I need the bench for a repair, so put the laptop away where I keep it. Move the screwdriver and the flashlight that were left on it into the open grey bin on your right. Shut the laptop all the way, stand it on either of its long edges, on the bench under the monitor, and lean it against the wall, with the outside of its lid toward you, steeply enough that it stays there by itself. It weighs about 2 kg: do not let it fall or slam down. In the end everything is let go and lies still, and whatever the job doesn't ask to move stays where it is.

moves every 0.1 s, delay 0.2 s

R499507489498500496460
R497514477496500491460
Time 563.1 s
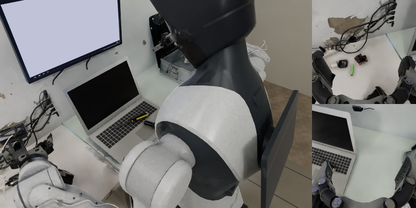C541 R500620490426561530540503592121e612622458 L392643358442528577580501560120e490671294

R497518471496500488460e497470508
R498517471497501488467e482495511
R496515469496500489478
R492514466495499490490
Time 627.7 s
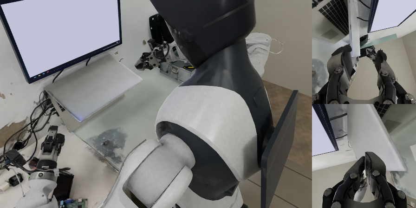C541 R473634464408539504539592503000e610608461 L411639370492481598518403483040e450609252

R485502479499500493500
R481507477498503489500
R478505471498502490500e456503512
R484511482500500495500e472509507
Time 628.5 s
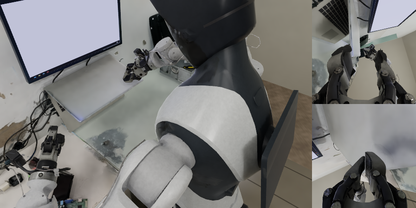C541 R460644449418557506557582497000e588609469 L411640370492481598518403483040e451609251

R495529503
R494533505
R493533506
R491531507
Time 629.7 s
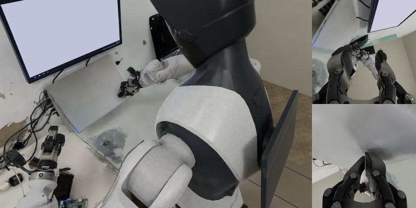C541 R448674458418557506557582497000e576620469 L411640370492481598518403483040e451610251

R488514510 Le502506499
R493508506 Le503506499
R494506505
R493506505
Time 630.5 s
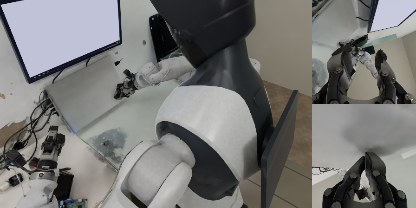C541 R442680463418557505557582497000e570622468 L411640370492481598518403483040e452611251

R495504504
R496504504
R497502502
hold
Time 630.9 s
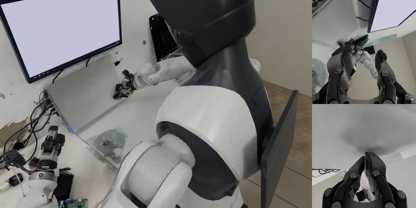C541 R440681464418557505557582497000e568623468 L411640370492481598518403483040e452612251

hold
hold
R499501501
R499501501
R498501502
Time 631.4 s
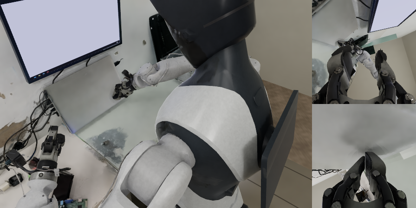C541 R440681465418557506557582497000e568623467 L411640370492481598518403483040e452612251

R498501502
R498501502
R498501502
R498501502
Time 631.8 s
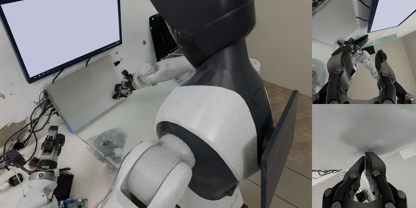C541 R439682465418557506557582497000e567623467 L411640370492481598518403483040e452612251

R498501502
R498501502
R498501502
R498501502
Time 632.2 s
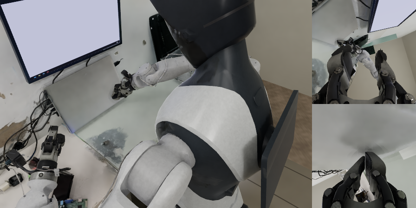C541 R439682466418557506557582497000e566623467 L411640370492481598518403483040e452612251

R498501502
R498501502
R498501502
R498501502
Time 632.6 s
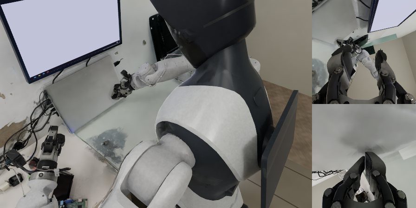C541 R438683466418557506557582497000e566623467 L411640370492481598518403483040e452612251

R497501502
R497501503
R500500500
R500500500
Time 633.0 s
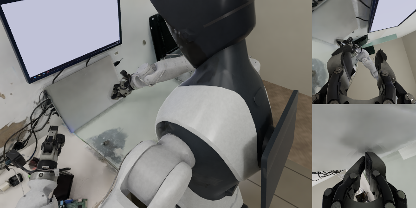C541 R438683466418557505557582497000e565624467 L411640370492481598518403483040e452612251

hold
hold
hold
R508494497
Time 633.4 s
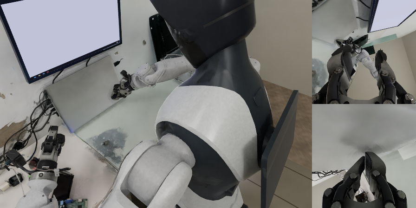C541 R438683466418557506557582497000e565624467 L411640370492481598518403483040e452612251

R515488494
R524481492
R529474490
R534470494500500500540
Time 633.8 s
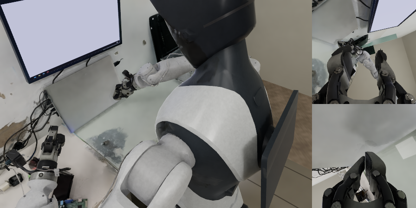C541 R442681464418557506557582497000e570622468 L411640370492481598518403483040e452612251

R536468498500499500540
R539465505500500501540
R541464507500500501531
R543463511501501501518
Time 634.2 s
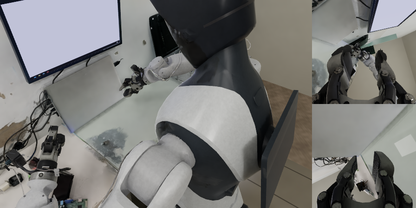C541 R458668462419558505558582497041e587616468 L411640370492481598518403483040e452612251

R543462511501501501508
R544462512
R543461512
R526475508
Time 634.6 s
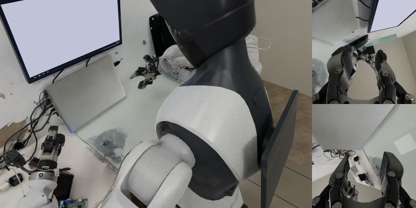C541 R473656465418558505558582497059e602611464 L411640370492481598518403483040e452612251

R508489504
hold
hold
hold
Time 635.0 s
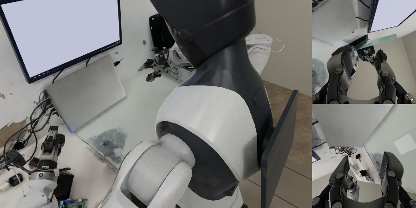C541 R482649467418557506557582497059e612609460 L411640370492481598518403483040e452612251

hold
hold
hold
hold
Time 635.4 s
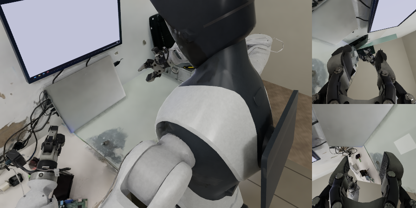C541 R482649467418557506557582497059e612609460 L411640370492481598518403483040e452612251

hold
hold
hold
hold
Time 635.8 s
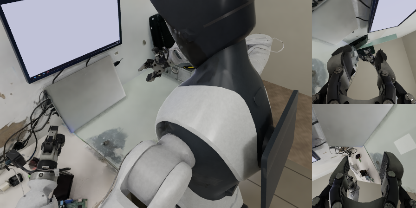C541 R482649467418557506557582497059e613609460 L411640370492481598518403483040e452612251

hold
hold
hold
hold
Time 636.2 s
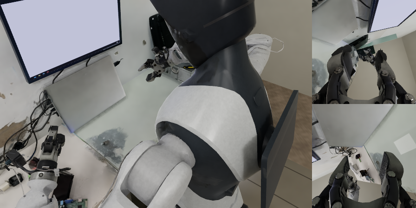C541 R482649467418557506557582497059e613609460 L411640370492481598518403483040e452612251

done
